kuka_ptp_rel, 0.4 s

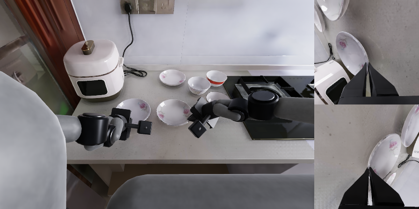R joints -45 70 -69 -128 -37 -2 -32, 424 -73 51, 34 48 -81, 47 66 59, 2. L joints -63 74 -97 -135 -9 44 -8, 398 180 49, 58 -9 -81, -79 14 -59, 5. Torso joints 596. Base. Camera 64 62 498, 70 0 -71, 0 -100 0

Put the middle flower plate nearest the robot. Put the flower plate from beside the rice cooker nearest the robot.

R: PTP_REL {A1 1.01, A2 -1.45, A3 -0.33, A4 1.85, A5 -0.96, A6 0.00, A7 0.92}
R: GRIP(0.0)
L: PTP_REL {A1 2.58, A2 -1.29, A3 -0.03, A4 1.68, A5 -0.30, A6 0.00, A7 1.86}
L: GRIP(0.0)
